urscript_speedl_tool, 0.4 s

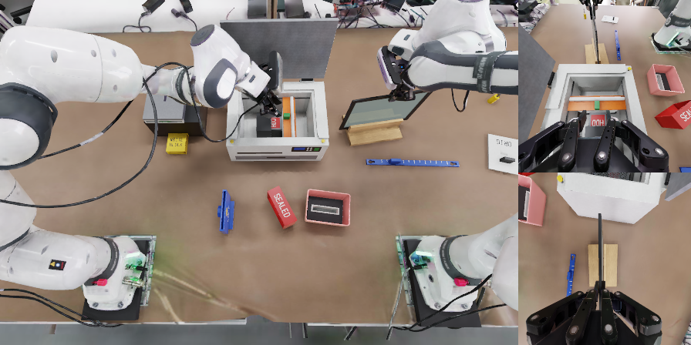R 412 731 503, 3 100 0, -14 0 99, 6. L 42 757 480, 53 85 -1, -1 0 -100, 40. Camera 938, -2 95 32, 100 2 0

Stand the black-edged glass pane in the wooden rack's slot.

speedl(in_tool([-0.006, -0.002, 0.025, 0.00, 0.03, -0.01]), a=5) # right
rq_move(255) # right
speedl(in_tool([0.001, 0.001, 0.000, 0.00, 0.00, 0.00]), a=5) # left
rq_move(136) # left
